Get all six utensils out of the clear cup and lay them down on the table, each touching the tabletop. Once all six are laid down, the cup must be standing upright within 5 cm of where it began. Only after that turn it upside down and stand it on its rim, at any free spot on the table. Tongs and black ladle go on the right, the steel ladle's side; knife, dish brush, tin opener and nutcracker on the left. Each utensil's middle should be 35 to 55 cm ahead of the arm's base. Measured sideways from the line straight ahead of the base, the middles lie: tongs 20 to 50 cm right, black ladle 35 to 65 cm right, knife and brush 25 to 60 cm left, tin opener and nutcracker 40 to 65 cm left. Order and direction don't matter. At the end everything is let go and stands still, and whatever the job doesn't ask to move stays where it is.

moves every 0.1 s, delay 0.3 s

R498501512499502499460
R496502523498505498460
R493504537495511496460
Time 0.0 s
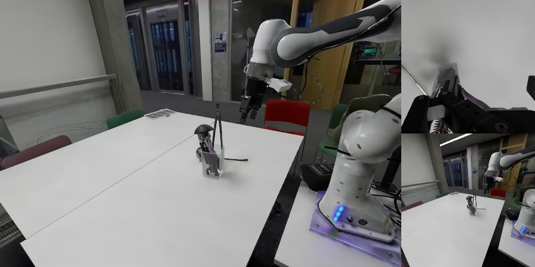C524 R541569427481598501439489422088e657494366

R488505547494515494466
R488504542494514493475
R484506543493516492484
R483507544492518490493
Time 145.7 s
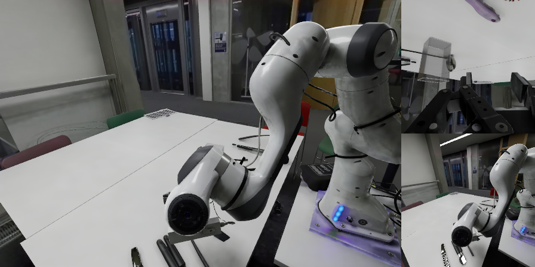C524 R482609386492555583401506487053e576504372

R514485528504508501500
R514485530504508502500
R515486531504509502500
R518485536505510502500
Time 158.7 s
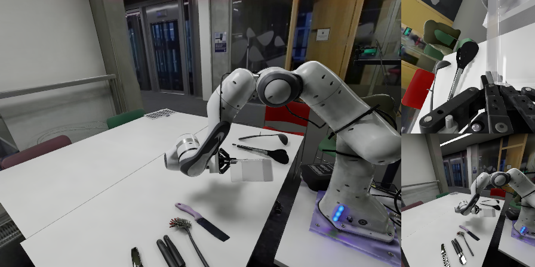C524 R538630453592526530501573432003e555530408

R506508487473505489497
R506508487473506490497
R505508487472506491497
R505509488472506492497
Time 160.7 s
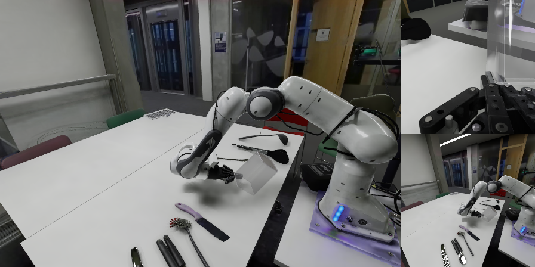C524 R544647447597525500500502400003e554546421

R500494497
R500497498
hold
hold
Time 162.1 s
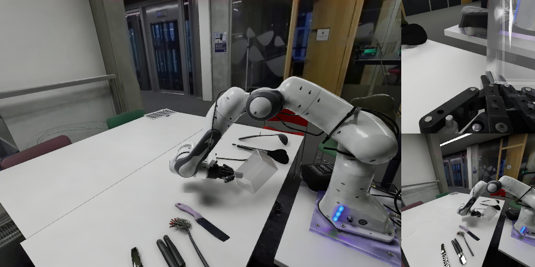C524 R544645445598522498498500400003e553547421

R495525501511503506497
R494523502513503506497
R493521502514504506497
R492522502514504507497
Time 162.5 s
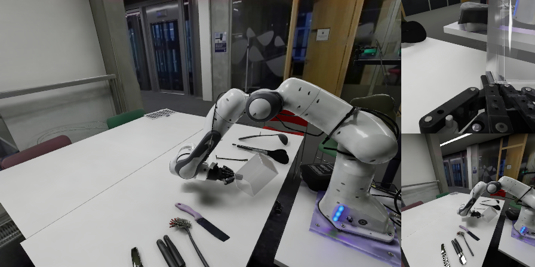C524 R543649445597524498497505400003e553548421

R491526502515504509497
R490532502513503511497
R491536502512502512497
R491541502511502513497
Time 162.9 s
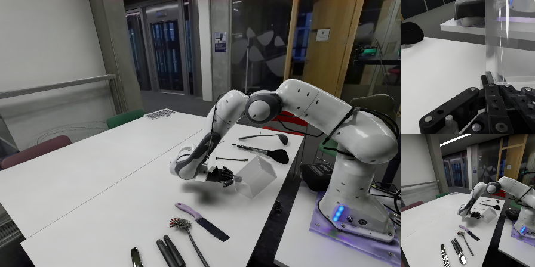C524 R542651445596526497492516402004e553549421

R492544501510502513497
R494544501508501513496
R494547501507501513496
R494550501506501514496
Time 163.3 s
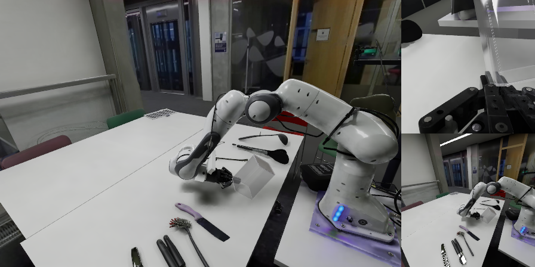C524 R541653445596529497491521403005e553549421

R494553501505501514496
R494555501505500514496
R494558501505500515496
R494559501504500515496
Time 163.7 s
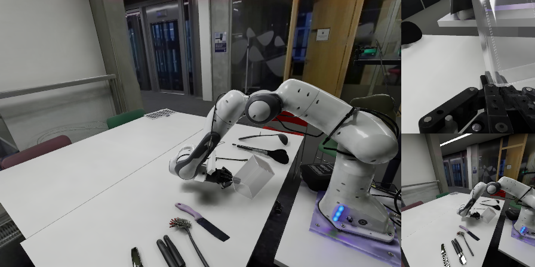C524 R541653445595530497490523403005e553549421

R495558500504500514496
R498548500504501511500
R500541500503501509500
R498536501503501509500
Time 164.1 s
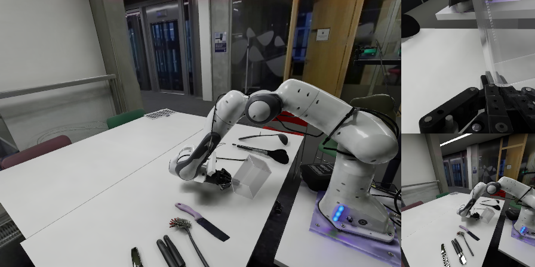C524 R539658445594534498489523403002e553550421

R498536501503501509500
R498536501503501509500
R498536501503500509500
R498536501503500509500
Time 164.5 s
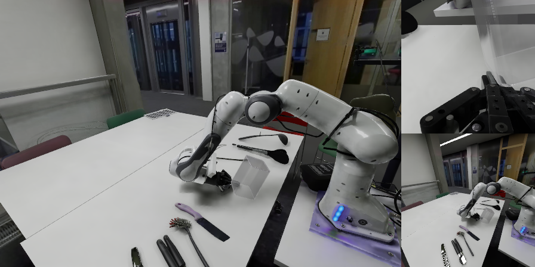C524 R540658445594534498489523403001e553550421

R497525501502500508520
R496513501501500506520
R491505500499499506517
R487496498497498505509
R480497497495498505500
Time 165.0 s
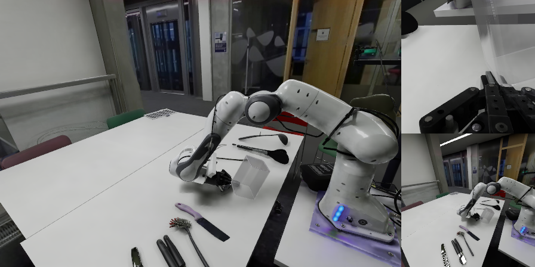C524 R539658446594535498489524404016e553550421

R477496499495497505500
R475497500495497505500
R474500501495497505500
R471503501494497505500
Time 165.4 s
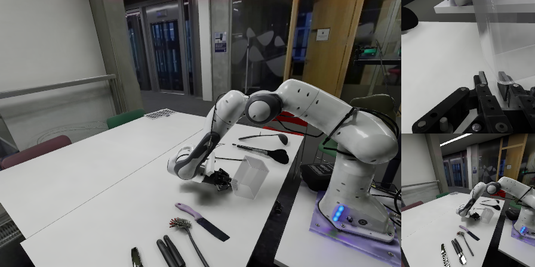C524 R535657445593538498490520403021e553550421

R468505501494497505500
R465502501493497506500
R463497501493496508500
R465482501493496511500
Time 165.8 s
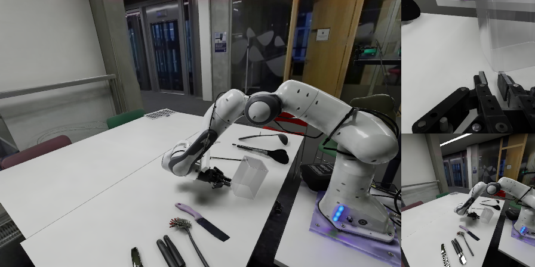C524 R528655445591542498492514401021e552551420

R468467501493495513500
R473452501493495515500
R476440501493495517500
R486454501495497513500
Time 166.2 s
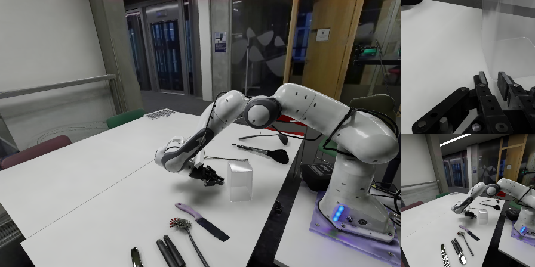C524 R517651445587549498495506400021e552551419

R496473501497498509500
R504494501499498505500
R506508500500498503500
R505512499500499503500
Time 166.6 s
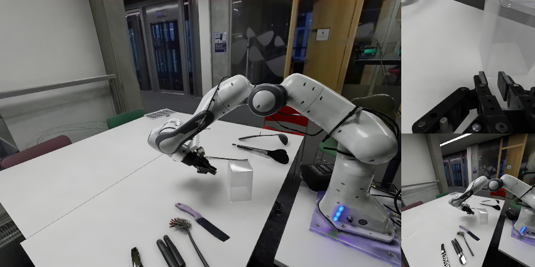C524 R510634446581559498497500400021e554542419

R503510500500499504500
R502505501501499503500
R502501501
R501499500
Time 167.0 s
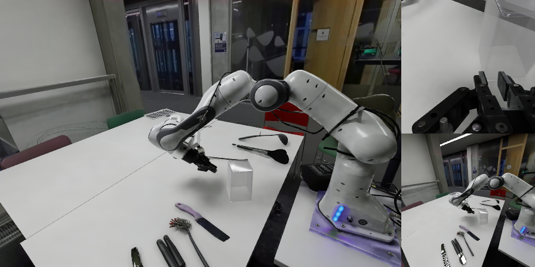C524 R511636446580560498498499400021e556538419

hold
hold
hold
hold
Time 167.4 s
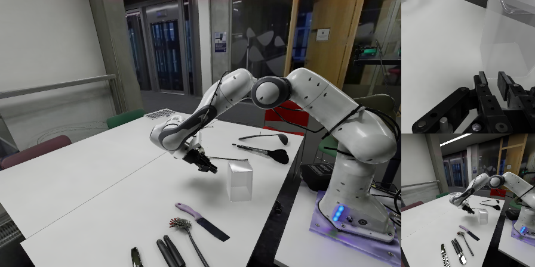C524 R512636446579561499499500400021e556537419

hold
hold
hold
hold
